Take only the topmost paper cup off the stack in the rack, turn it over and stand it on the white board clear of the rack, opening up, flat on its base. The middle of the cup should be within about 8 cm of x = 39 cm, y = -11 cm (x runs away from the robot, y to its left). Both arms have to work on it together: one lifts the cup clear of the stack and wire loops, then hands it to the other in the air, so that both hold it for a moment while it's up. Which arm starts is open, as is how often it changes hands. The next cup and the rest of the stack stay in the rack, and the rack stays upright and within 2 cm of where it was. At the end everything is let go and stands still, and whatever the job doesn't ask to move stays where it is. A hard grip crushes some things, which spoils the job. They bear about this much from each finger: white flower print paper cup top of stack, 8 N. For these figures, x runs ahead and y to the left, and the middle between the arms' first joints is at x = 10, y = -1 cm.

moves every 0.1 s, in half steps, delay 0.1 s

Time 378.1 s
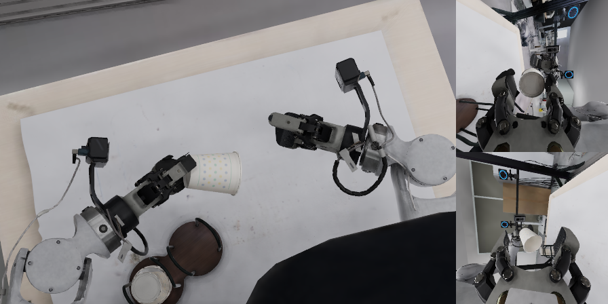C579 R511722303406510531515598512096e582710208 L482726293573527563531405505056e430694172

R488500497493498510500 L506502523500488485500
R488498497493498510500 L507498527503486482500
R490500497493498510500e507502506 L510500524501486482500
R492498500496500507500e513500506 L506502516501490490500
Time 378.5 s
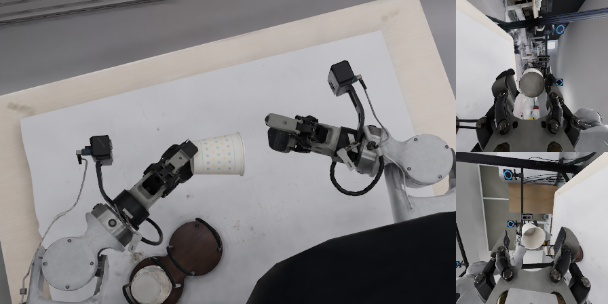C579 R509721302405505529507599507096e581710209 L484726298569517571518402507056e437698173

R494502498496498505500 L505500512501492490500
R493502496496498507500 L504502514501492490500
R494502498496498505500 L504502514501492488500
R492498500496498507500 L504500514503492488500
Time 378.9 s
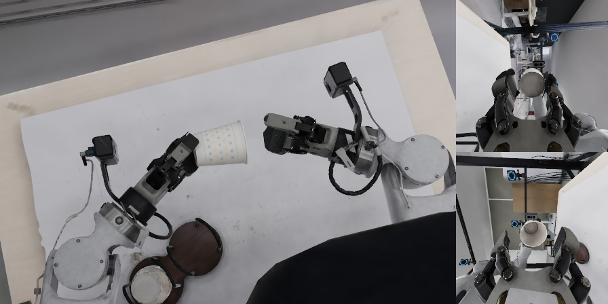C579 R508722302404501529502600504096e582710210 L484726300565512575510401507056e441700174

R492498500496498507500 L504500514503492490500
R492500498496500505500 L505498512500494492500
R496498499e510500501 L502498507
Re512500501
